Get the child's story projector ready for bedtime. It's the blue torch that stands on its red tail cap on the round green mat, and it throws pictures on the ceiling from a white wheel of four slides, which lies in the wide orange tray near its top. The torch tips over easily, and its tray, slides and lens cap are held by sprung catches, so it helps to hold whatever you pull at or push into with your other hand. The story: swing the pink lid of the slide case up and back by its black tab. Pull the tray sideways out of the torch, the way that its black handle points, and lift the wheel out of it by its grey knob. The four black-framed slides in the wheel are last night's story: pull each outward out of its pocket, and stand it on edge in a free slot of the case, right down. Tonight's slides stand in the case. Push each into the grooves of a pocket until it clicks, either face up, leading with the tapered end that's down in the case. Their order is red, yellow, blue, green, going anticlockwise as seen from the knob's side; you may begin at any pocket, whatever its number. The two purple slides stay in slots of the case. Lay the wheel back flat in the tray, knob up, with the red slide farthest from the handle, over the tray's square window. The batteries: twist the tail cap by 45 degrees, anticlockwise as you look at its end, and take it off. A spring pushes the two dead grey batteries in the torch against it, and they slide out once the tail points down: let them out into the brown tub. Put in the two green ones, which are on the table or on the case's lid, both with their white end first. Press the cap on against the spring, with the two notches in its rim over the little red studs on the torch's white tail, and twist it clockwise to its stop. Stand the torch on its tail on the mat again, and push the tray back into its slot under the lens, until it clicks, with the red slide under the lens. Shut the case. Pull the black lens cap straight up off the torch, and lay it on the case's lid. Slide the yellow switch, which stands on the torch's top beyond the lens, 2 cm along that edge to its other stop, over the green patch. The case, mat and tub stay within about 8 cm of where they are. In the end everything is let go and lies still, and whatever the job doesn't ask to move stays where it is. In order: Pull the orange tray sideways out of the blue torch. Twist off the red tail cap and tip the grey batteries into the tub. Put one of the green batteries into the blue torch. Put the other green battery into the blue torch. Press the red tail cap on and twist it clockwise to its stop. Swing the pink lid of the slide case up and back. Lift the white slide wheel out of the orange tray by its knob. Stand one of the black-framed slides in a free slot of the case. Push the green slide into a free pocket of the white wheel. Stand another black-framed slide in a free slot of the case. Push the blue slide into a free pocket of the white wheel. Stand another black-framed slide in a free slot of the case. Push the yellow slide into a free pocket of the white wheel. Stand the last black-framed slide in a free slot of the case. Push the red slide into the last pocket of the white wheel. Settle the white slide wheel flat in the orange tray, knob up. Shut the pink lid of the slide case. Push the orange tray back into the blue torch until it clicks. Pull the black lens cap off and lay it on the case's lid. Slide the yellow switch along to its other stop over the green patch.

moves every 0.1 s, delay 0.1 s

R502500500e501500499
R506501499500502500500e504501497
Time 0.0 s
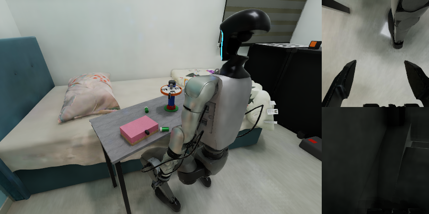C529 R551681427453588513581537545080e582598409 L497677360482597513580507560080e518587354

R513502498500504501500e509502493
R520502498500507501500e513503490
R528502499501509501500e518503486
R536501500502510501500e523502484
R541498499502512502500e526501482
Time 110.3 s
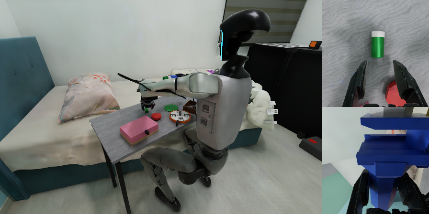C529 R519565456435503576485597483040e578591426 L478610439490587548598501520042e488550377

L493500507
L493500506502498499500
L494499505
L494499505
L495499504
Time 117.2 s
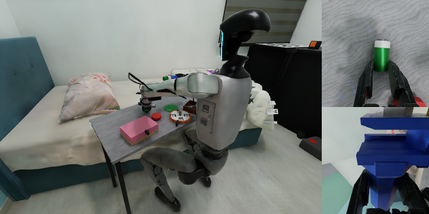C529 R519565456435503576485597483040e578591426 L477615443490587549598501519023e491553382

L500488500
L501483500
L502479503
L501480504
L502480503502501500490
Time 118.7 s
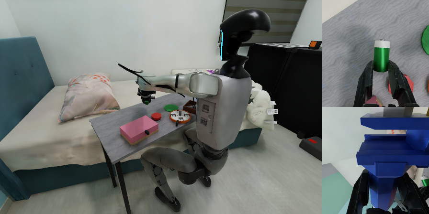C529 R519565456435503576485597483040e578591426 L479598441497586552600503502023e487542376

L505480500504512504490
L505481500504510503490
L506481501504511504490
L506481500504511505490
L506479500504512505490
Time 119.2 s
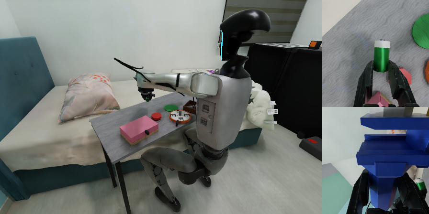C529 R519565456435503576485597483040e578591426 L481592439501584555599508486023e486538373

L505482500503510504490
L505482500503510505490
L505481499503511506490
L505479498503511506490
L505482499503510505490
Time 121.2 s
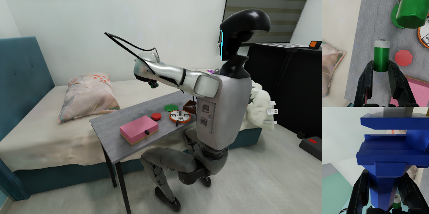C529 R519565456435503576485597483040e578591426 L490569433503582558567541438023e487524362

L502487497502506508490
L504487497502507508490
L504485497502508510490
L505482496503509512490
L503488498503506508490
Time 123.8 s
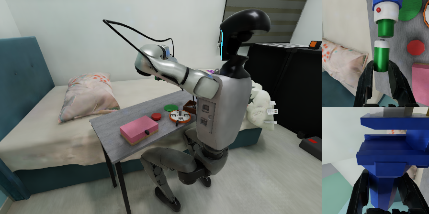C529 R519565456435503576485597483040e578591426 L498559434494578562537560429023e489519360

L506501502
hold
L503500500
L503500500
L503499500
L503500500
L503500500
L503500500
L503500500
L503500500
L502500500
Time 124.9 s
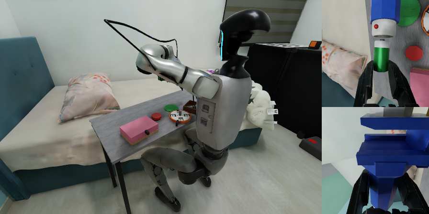C529 R519565456435503576485597483040e578591426 L499559435492578562539560430023e489519364

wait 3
L502500499500501499490
L503500499
L502500499
hold
hold
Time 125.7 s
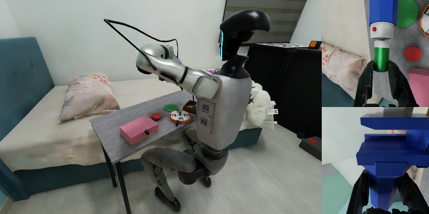C529 R519565456435503576485597483040e578591426 L500559434494578562538559429023e489519364

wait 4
L501501501
L502501502
L503501503
L503501503
L504501504501499500490
L504500504
L503500503
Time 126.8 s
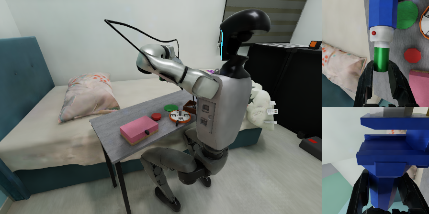C529 R519565456435503576485597483040e578591426 L501560436493578562539560430023e489519366

L503500502
L504500503
L505500504
L505500503
L503500503
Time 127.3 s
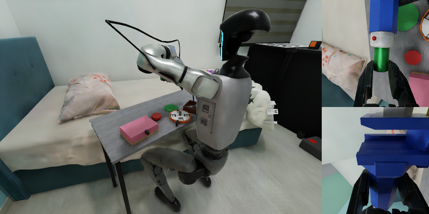C529 R519565456435503576485597483040e578591426 L502560436493578562539560430023e490519367

L503500503
L503500503
L502500502
L502500502
L503500502
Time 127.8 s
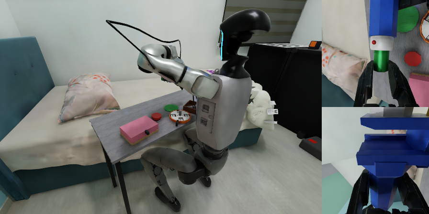C529 R519565456435504576485597483040e578591426 L503561437493578563539560430023e490519368

L503500503
L503500503
L503500503
L503499503
L503499502
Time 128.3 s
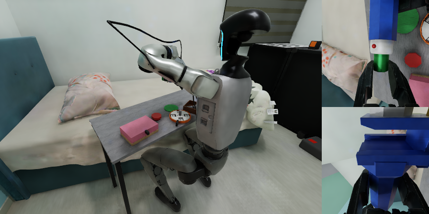C529 R519565456435503576485597483040e578591426 L504561438493578563539560430023e490519370

L502500502
L502500502
L501500502
hold
hold
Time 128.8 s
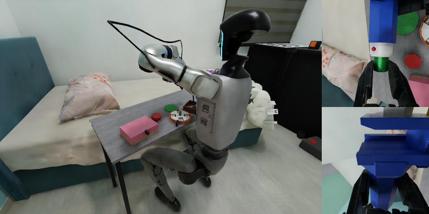C529 R519565456435503576485597483040e578591426 L505561438493578562539560430023e490519370

hold
L500499501500500500514
L500499501500500500512
L500499500500500500510
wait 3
L497497496
L493495492
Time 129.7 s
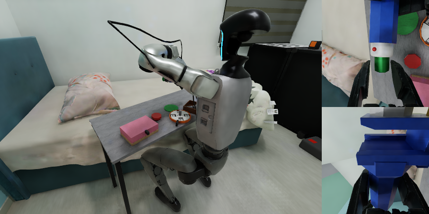C529 R519565456435503576485597483040e578591426 L505561438493578562539559430034e490519369

L491494488
L491495488
L494497491
L495505493497500500540
L495512493494498499540
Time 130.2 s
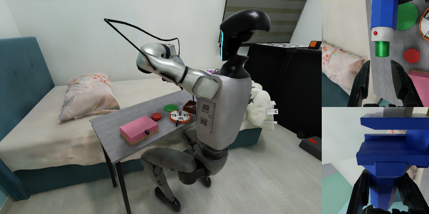C529 R519565456435503576485597483040e578591426 L502558434494578562540559430048e490519364

L492515492493497499532
L493512494494497499512
R500500506502498502490 L494513496495497499500
R501499512504496504490 L495514497495496499500
R501499516504495506490 L495517496494496499500
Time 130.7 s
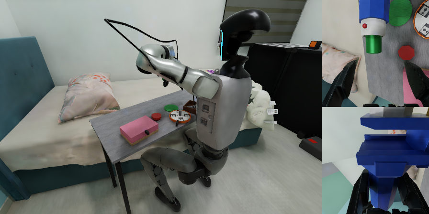C529 R520565458434500575484598486040e580590426 L500563432494583556543553427079e489519365

R500498516503494507490 L495518496493496499500
R499497514503494507490 L495517496494496498500
R500496514503494507490e512509488 L496517496493496498500
R500495515504494507490e503517474 L496518496493496498500
R501493518505495507490 L496519496493496498500
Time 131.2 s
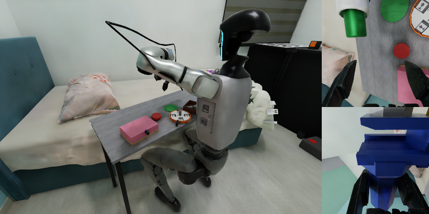C529 R519566464428492569476596487040e586592425 L499569431493587549547546425079e489521368

R502490520507495507490 L496519495493496498500
R501492516507495506490 L496516496494496498500
R501494514506495506490 L496517496494496498500
R501495514506494506490 L496518495493496498500
R500495513506493507490 L496519495493496498500
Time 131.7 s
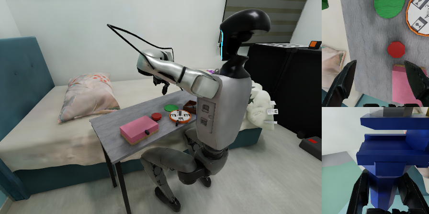C529 R520564473426480564467594492040e582596416 L498575430493591541552539424079e489523371

R499495513506493507490 L496519495492496498500
R498494511506493506490 L497518495493496498500
R498494510505493506490 L497518495493496498500
R498494509505493507490 L496519495493496498500
R498494510505493507490 L496519495492496498500
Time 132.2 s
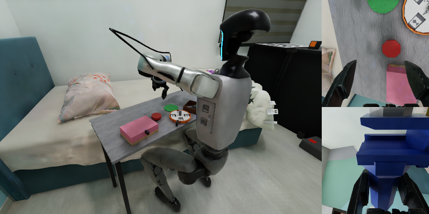C529 R521563480424469558460592496040e576595417 L497582429494594533556530423079e489525374

R497493510505493507490 L496519495492496498500
R497493510506493507490 L496519495492496499500
R498493505504494506490 L496515495495497499500
R498494504504494505490e494491512 L496514495495497499500
R499491506504494507490e492489513 L495515495494496499500
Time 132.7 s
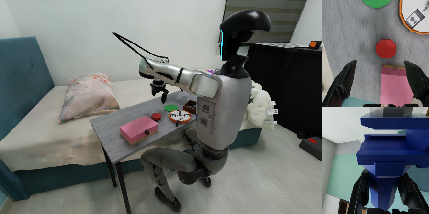C529 R521563485423462552454589498040e575591424 L496589427495597524561522423079e489528378

R498491508505494507490 L496518496493496499500
R499493509505494506490 L495518496493496499500
R499493508505495506490 L495517495493497499500
R499492507504495506490 L495515496494497500500
R497493504504495505490 L496512496495498500500
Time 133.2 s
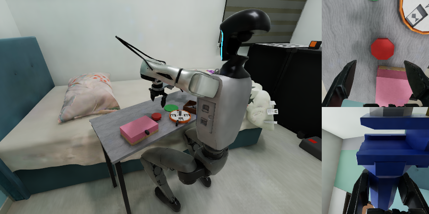C529 R521562490424453545447585500040e574586430 L495595426497599515565513425079e490531381

R498493501503496504490e494489509 L497512496496498500500
R498493499502497502490e492494503 L496511496496498500500
R501492498 L497511496496498499500
R503491500 L497510497496498500500
R500490498502499502490 L497509497496499500500
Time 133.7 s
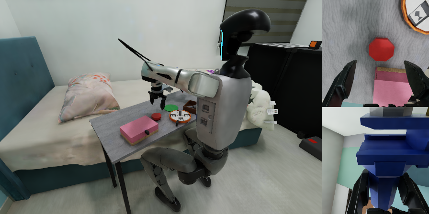C529 R521563491423452543447585499040e573584433 L494599426497599510567509427079e490534383

R499490498502499502490 L498509497496499500500
R499490498502499502490 L497508496496499500500
R499490498502499502490 L498508496497499500500
R499490498502499503490 L498507497
R499490498502499503490 L498506497497499500500
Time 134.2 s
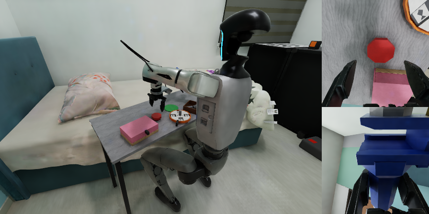C529 R521563491423452542446584499040e573584433 L494602425498600506569506428079e491535384

R500491499502499502490 L498506497
R500492499 L498505497
R500492499 L498505497498500500500
R500492499 L499505497
R500492499 L498505497498500500500
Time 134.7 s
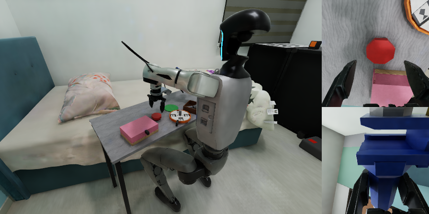C529 R521562491423451542446584499040e573584433 L493603425499600504569504428079e491536385

R500492499 L498505497498499500500
R500493499 L498505497
R501493499 L499505497497500500500
R501493499 L499505497
R501493499 L498505497
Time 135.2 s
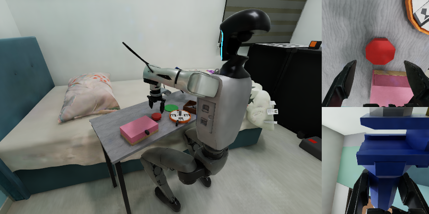C529 R520562491423451542446584500040e573583433 L493605425500600502570502429079e491537385

R501494499 L498505497498499501500
R501495499 L499505497
R501495499 L499504497
R500496500e495498499 L498503497
R500496500e495498499 L499503497
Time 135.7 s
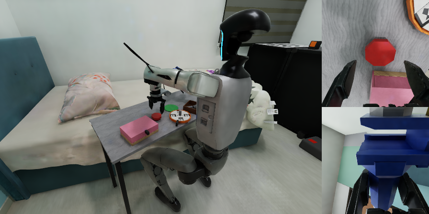C529 R521561491424450541445584500040e573583433 L493605425500600502570501429079e492538386

L499503497
L499502497
L499502497
R499500499 L499502497
R499499499 L499502497
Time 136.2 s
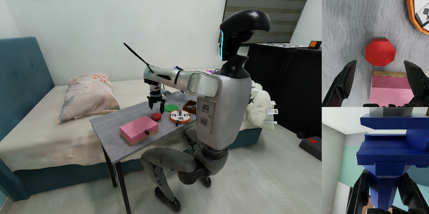C529 R521561491424450541445584500040e572583433 L493606424499600501571501429079e492538386

L499502497
L499502497
L499502497
L499502497
L499502497
L499502498
L499501498
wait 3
L499511500e501507502
L498531500e503521504
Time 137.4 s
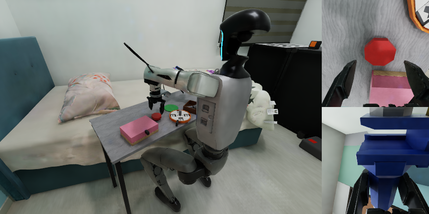C529 R521560491424450541445584500040e572583433 L493607423500600500570500429079e492539386

L498538501e504526505
L498523502e503516503
L497506503
L498500502
hold
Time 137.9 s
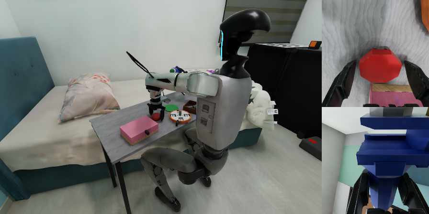C529 R521560491424450541445584500040e572583433 L493616423500600500570500429079e493545387

hold
L499500501500500500460
L499500501500500500460
L499500501500500500460
L500500501500500500460
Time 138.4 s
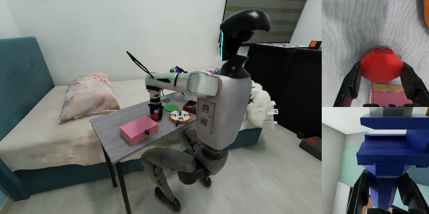C529 R521560491424450541445584500040e572583433 L493616424499600500571500429058e493545387

L500500501500500500460
L501500500500500500460
L501500500
L501500500
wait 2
L501494501
L502488501501500500490
L502483502502501499490
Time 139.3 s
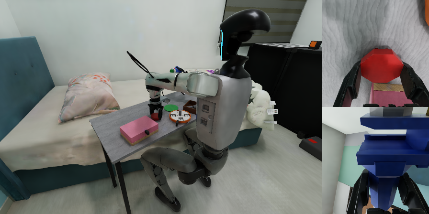C529 R521560491424450541445584500040e572583433 L492615424498600500571501430058e493544387

L503481502
L504481504
L506482506504500498490
L507483508507500497490
L508482510509500496490
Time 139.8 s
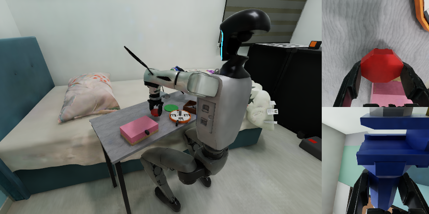C529 R521560491424450541445584500040e572583433 L492609424500600504571503429058e491540385

L508482512510501496490
L508482512509501496490
L509482513510502496490
L509482513511502496490
L509482514511502496490
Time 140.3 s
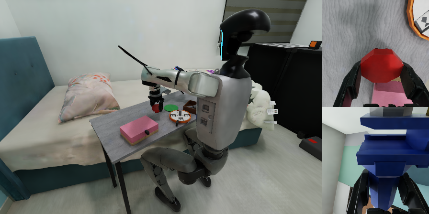C529 R521560491424450541445584500040e572583433 L494603428504599516570509430058e489537382

L510482514511502496490
L510483513511501496490
L510482513511501496490
L510483513511501495490
L510483513511502495490
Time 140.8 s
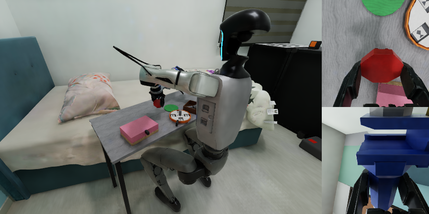C529 R521560491424450541445584500040e572583433 L497597432508595529570516430058e488536378

L509482513511502495490
L510482513511502496490
L510482513511501496490
L510482512511501495490
L509481512511501495490
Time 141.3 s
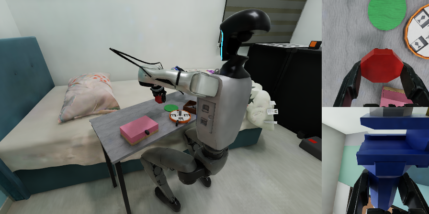C529 R521560491424450541445584500040e572583433 L499591437512590542570522432058e487535376

L509480513511502495490
L510480513511502496490
L510480513512502496490
L509481512512501495490
L509480512512501495490
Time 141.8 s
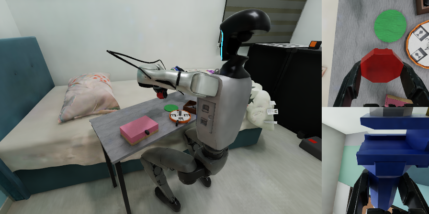C529 R521560491424450541445584500040e572583433 L502586441517583553570528434058e486535374

L509479513512502495490
L510479513511502496490
L509479512511502496490
L509479512511501496490
L509479512512501495490
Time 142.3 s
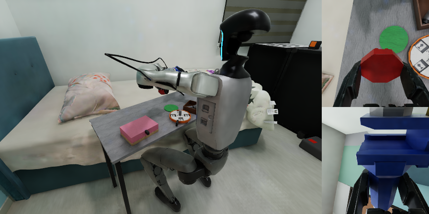C529 R521560491424450541445584500040e572583433 L504580445521574564570534437058e486536372

L509478512512501495490
L509478512512502495490
L509478512512502496490
L508478512512502496490
L509478512512501496490
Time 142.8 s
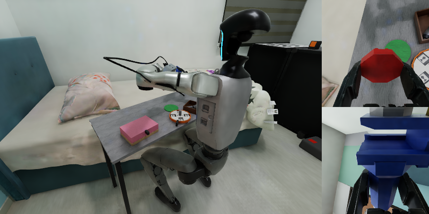C529 R521560491424450541445584500040e572583433 L507574449526564573571539441058e486537372

L509477512512501495490
L509478511512502495490
L510478511512502495490
L510477512512502496490
L510477512512502496490
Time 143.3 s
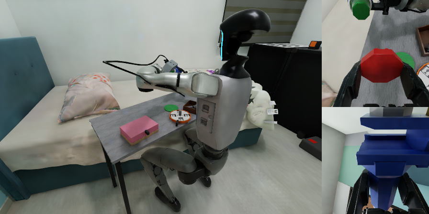C529 R521560491424450541445584500040e572583433 L510568453530552580572543445058e486538372

L509477512512502495490
L507477511512501496490
L506476511513501496490
L507476511513501496490
L507476511513501496490
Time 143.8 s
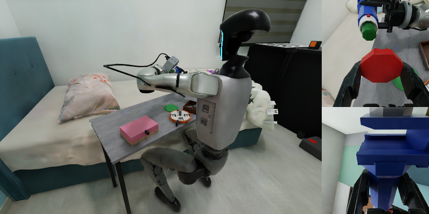C529 R521560491424450541445584500040e572583433 L513562457534539586573547450058e486540373

L507476511513501496490
L506476511512501496490
L504481507509501497490
L502486504506500498490
L501489502504500499490
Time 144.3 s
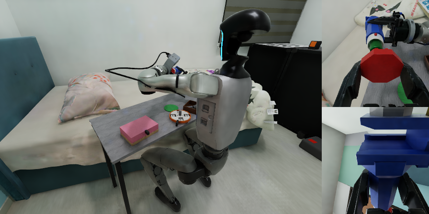C529 R521560491424450541445584500040e572583433 L515558460536528589574550455058e486542375

L501490501503500499490
L502491501
L502491501
L501491501
L502491501503501499490
L502491501503501499490
L502491501
L502491501
L502491501
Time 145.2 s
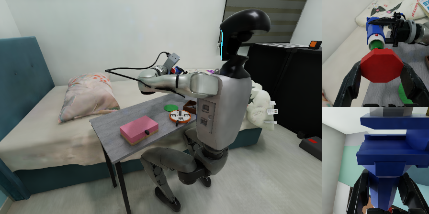C529 R521560491424450541445584500040e572583433 L515557461536527589574550455058e486542375

L501493501
L501496500
L500498500
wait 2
L501501506e502502506
L504504517501499499490e506506516
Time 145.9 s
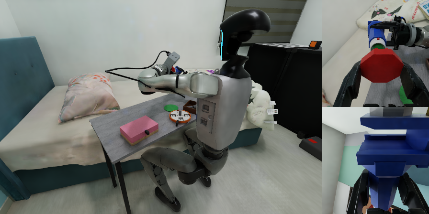C529 R521560491424450541445584500040e572583433 L515556461537525590574550456058e487542376

L506505522e508507520
L503503515e506503513
L498501506
L498500501
hold
